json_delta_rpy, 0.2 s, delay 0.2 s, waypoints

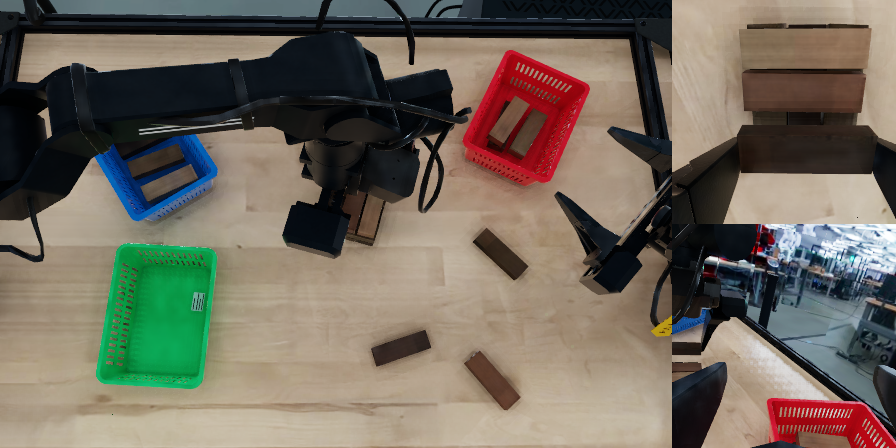R 100 -256 173, 66 75 -4, 74 -64 22, 80. L 116 1 64, 1 -2 -100, -96 27 -1, 68. Camera -118 16 708, 29 -3 -96, -1 -100 3

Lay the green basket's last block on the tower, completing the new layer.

{"right": {"position": {"x": 0.3, "y": -0.2, "z": 0.4}, "rotation": {"roll": 0.0, "pitch": 0.0, "yaw": -0.1}}, "left": {"position": {"x": -0.2, "y": -0.7, "z": 1.5}, "rotation": {"roll": -0.2, "pitch": 0.0, "yaw": -0.2}, "grip": 0.72}}
